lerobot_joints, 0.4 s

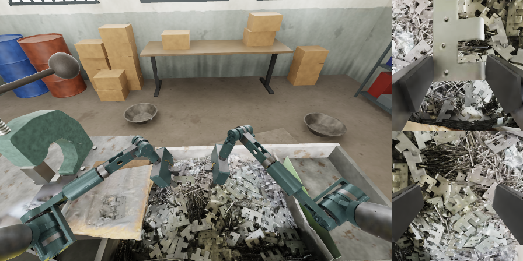R joints -51 92 57 -65 29 92 -58, 555 -69 259, 1 22 -98, 100 1 1, 71. L joints -120 -85 141 -82 -40 79 41, 552 107 252, 1 -40 -92, -100 1 -2, 51. Torso joints 84. Base. Camera 104 0 957, 75 1 -66, 0 -100 -2
{"right_j1.pos": -51.2, "right_j2.pos": 92.0, "right_j3.pos": 57.0, "right_j4.pos": -65.2, "right_j5.pos": 29.3, "right_j6.pos": 92.1, "right_j7.pos": -58.4, "right_grip.pos": 89, "left_j1.pos": -119.7, "left_j2.pos": -85.3, "left_j3.pos": 141.1, "left_j4.pos": -82.2, "left_j5.pos": -40.1, "left_j6.pos": 79.4, "left_j7.pos": 41.4, "left_grip.pos": 64, "t1.pos": 84.0, "forward.pos": 0.0, "left.pos": 0.0, "turn_left.pos": 0.0}

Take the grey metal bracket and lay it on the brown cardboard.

{"right_j1.pos": -59.1, "right_j2.pos": 80.4, "right_j3.pos": 64.3, "right_j4.pos": -81.6, "right_j5.pos": 35.1, "right_j6.pos": 94.5, "right_j7.pos": -50.1, "right_grip.pos": 97, "left_j1.pos": -118.3, "left_j2.pos": -75.1, "left_j3.pos": 133.1, "left_j4.pos": -85.2, "left_j5.pos": -48.8, "left_j6.pos": 81.7, "left_j7.pos": 51.6, "left_grip.pos": 13, "t1.pos": 84.0, "forward.pos": -0.2, "left.pos": 0.2, "turn_left.pos": 0.0}
